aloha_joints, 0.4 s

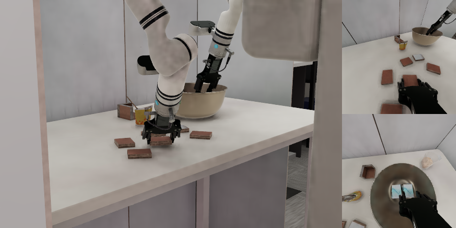R joints 51 80 -149 -74 51 49 66, 457 -258 82, 40 -4 -91, -11 -99 0, 46. L joints -53 -98 32 -93 36 62 38, 292 107 23, 56 -42 -71, -59 -81 1, 55. Camera -524 913 326, 68 -70 -21, -72 -70 0
[-0.930, -1.703, 0.563, -1.617, 0.632, 1.076, 0.655, 0.87, 0.885, 1.403, -2.607, -1.290, 0.894, 0.859, 1.145, 0.74]

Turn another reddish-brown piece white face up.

[-0.784, -1.597, 0.403, -1.668, 0.742, 1.009, 0.206, 0.78, 0.885, 1.403, -2.607, -1.290, 0.894, 0.859, 1.145, 0.72]
